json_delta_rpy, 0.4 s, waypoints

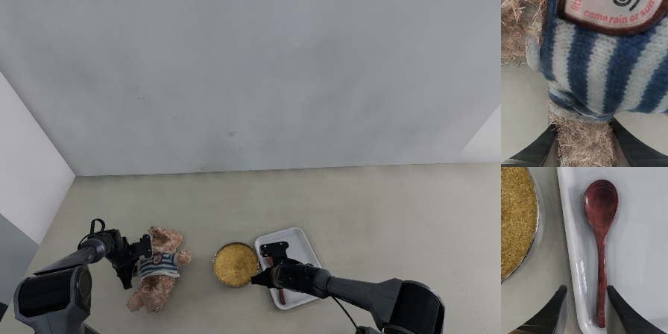R 210 -113 98, 34 5 -94, 11 -99 -1, 27. L 266 350 48, 6 1 -100, -94 -33 -6, 30. Camera -98 -16 927, 68 -3 -73, -4 -100 1

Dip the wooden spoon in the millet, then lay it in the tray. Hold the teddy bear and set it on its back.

{"right": {"position": {"x": 0.8, "y": -18.8, "z": -6.9}, "rotation": {"roll": -1.0, "pitch": -5.3, "yaw": 2.2}, "grip": 0.28}, "left": {"position": {"x": 0.3, "y": 0.0, "z": -1.5}, "rotation": {"roll": -0.3, "pitch": 0.1, "yaw": 0.1}, "grip": 0.20}}
